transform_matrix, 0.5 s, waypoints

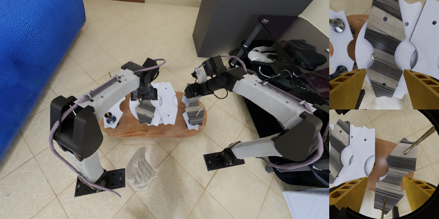R 335 -186 333, 43 22 -88, 22 -97 -13, 75. L 351 74 300, 28 -4 -96, -9 -100 2, 74. Camera -31 75 835, 48 -15 -86, -17 -98 8
right matrix: 0.878 0.217 0.427 0.335 0.134 -0.967 0.217 -0.186 0.460 -0.133 -0.878 0.333; gripper: 0.075
left matrix: 0.957 -0.089 0.276 0.351 -0.080 -0.996 -0.041 0.074 0.278 0.017 -0.960 0.300; gripper: 0.074

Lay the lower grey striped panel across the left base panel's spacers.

right matrix: 0.653 0.619 0.437 0.346 0.357 -0.760 0.543 -0.134 0.668 -0.198 -0.717 0.386; gripper: 0.076
left matrix: 0.951 -0.064 0.303 0.355 -0.065 -0.998 -0.006 0.078 0.302 -0.014 -0.953 0.301; gripper: 0.075
